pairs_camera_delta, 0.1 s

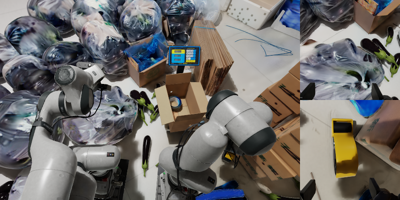R 536 322 1105, 19 60 78, 86 28 -43, 87. L -270 -64 905, 3 5 100, 99 12 -3, 89. Camera 1277, 2 -51 -86

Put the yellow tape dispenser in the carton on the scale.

R: position x=+5 y=+8 z=+10 rotation rx=+0.3 ry=+0.1 rz=+0.0 grip=-1
